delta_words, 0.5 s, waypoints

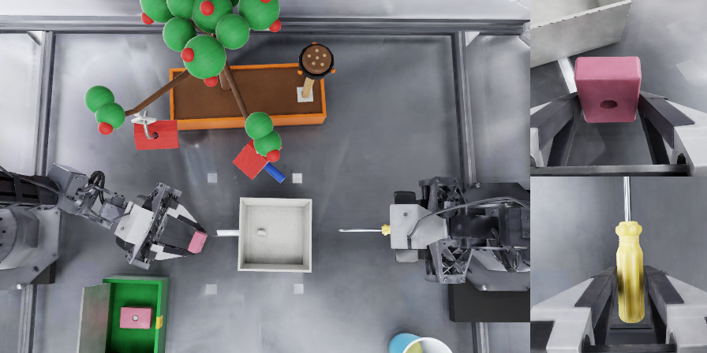R 244 722 13, -28 96 -1, -1 0 100, 18. L -116 841 -5, 83 45 -34, -38 1 -92, 38. Camera 883, 2 99 14, 100 -2 0

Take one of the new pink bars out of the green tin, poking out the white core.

R right 0 tipaway 0 close 15 L left 1 down 7 away 1 tipaway 0 close 12
